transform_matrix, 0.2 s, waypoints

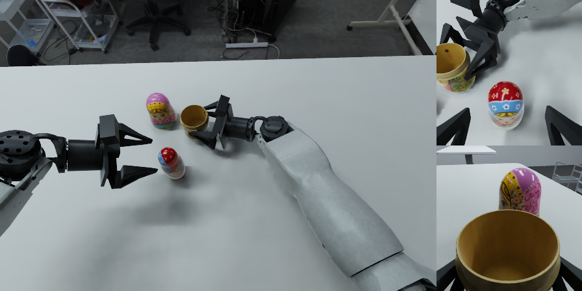R 576 62 50, 27 95 -14, 96 -27 1, 73. L 440 151 138, 21 -82 -54, -97 -25 1, 71. Camera 254 -10 559, 44 3 -90, -1 -100 -3
right matrix: 0.033 0.963 0.268 0.576 0.136 -0.270 0.953 0.062 0.990 0.005 -0.140 0.050; gripper: 0.073
left matrix: 0.142 -0.967 0.209 0.440 -0.520 -0.253 -0.816 0.151 0.842 0.007 -0.539 0.138; gripper: 0.071

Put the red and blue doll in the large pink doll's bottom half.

right matrix: 0.039 0.962 0.270 0.576 0.146 -0.273 0.951 0.063 0.988 0.003 -0.151 0.050; gripper: 0.032
left matrix: 0.137 -0.966 0.218 0.450 -0.508 -0.257 -0.822 0.125 0.851 0.002 -0.526 0.102; gripper: 0.069
